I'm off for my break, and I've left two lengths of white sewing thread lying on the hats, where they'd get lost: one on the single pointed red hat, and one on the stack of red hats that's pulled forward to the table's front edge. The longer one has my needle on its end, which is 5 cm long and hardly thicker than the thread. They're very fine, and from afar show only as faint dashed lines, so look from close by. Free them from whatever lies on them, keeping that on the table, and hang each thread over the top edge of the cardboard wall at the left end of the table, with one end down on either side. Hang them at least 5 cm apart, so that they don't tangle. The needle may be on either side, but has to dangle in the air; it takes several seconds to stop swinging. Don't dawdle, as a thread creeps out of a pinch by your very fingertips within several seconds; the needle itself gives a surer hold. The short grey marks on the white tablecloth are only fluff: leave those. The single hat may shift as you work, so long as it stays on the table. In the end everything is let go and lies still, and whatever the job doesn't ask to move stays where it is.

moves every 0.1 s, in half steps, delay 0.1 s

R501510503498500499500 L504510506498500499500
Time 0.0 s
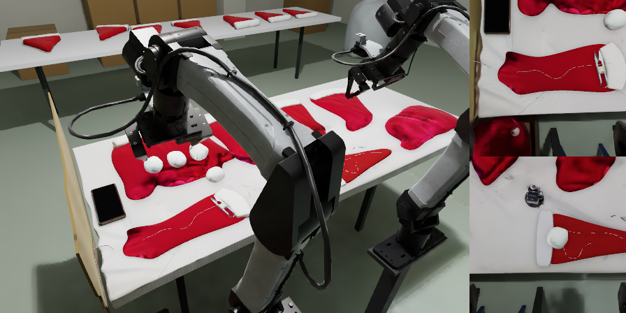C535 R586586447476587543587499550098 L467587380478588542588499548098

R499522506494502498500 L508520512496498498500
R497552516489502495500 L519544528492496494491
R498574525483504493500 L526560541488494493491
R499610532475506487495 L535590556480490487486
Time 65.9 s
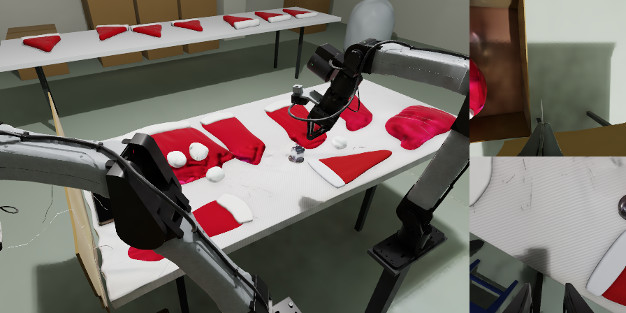C535 R553612432469594517550501587024 L388612337460592507454474585001

L465508481493502501500
L486542487501500487500
L502558496510498481500
L518570510519498476500
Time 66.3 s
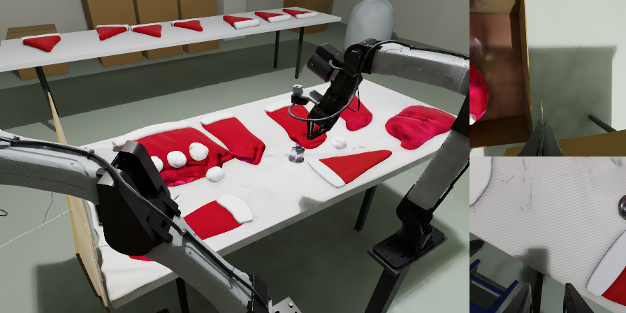C535 R553612432469594517550501587024 L385615335462593506453476585001

L530584517525496467500
L541594526533494460500
L548594531539494456500
L554586536544494453500
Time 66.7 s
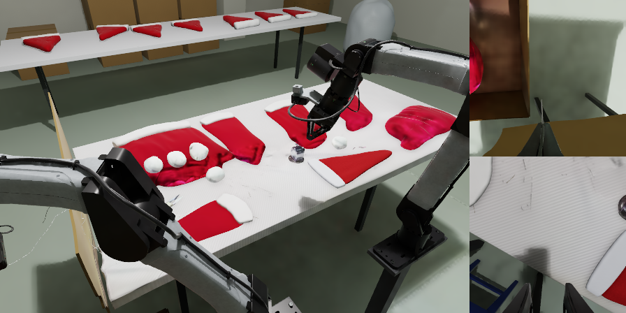C535 R553612432469594517550501587024 L391627337479596517447474581001

L558578542548494453500
L552564542548494460500
L545552541544494464500
L532536531533496475500
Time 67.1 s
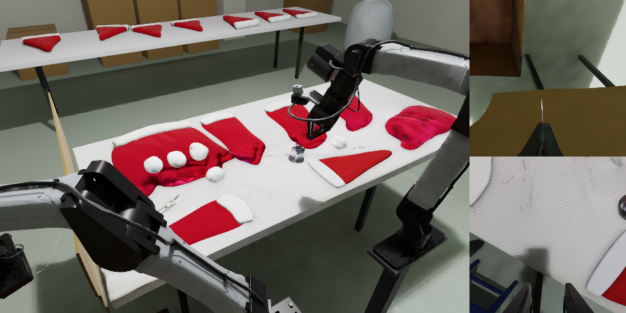C535 R553612432469594517550501587024 L400639341501593538437471572001

L522526525525498482500
L513516516515498489500
L507510509509500493500
L504510506504500495500
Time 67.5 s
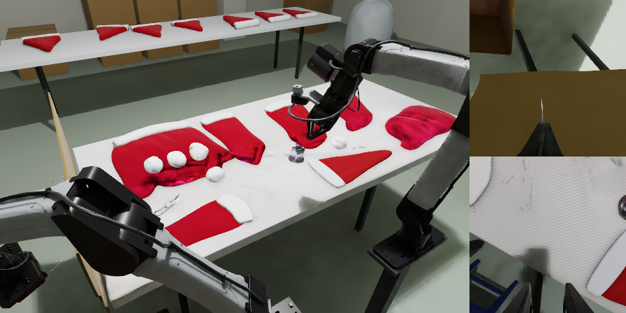C535 R553612432469594517550501587024 L403642344507587548433468567001

L503510503
L502512501
L502512501
L502510501
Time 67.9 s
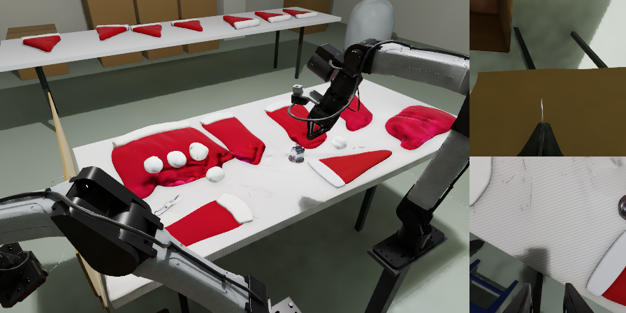C535 R553612432469594517550501587024 L404642345508587549433468567001

L502506501
hold
hold
hold
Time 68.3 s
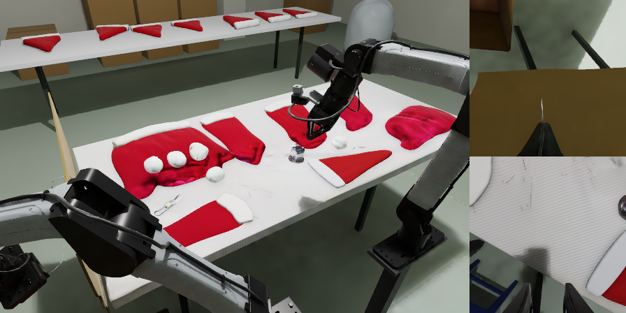C535 R553612432469594517550501587024 L404643345509586550432469567000

hold
hold
hold
hold
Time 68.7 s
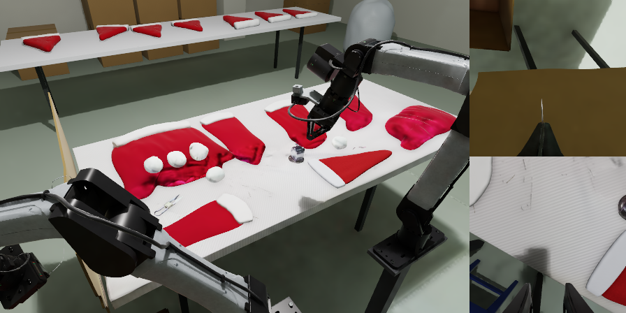C535 R553612432469594517550501587024 L404643345509586550432469567000

hold
hold
hold
hold
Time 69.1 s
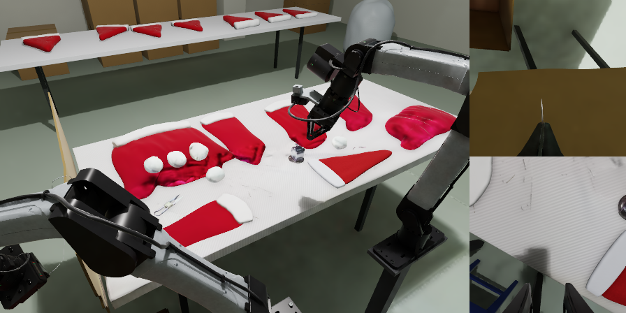C535 R553612432469594517550501587024 L404643345509586550432469567000

hold
hold
hold
hold
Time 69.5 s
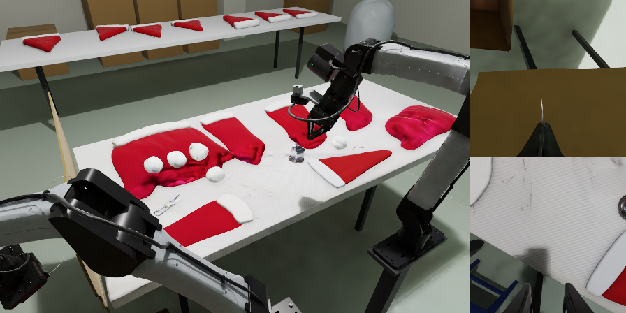C535 R553612432469594517550501587024 L404643345509586550432469567000

hold
hold
hold
hold
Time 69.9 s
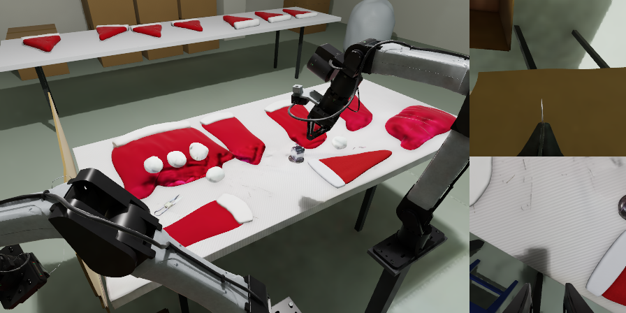C535 R553612432469594517550501587024 L404643345509586550432469567000

hold
L500500500500500500525
L500500500500500500525
L500500500500500500515
hold
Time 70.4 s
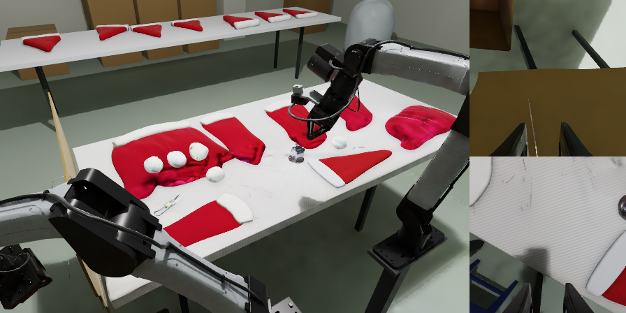C535 R553612432469594517550501587024 L404643345509586550432469567025

hold
hold
L498490499497500503500
L498480499495502507500
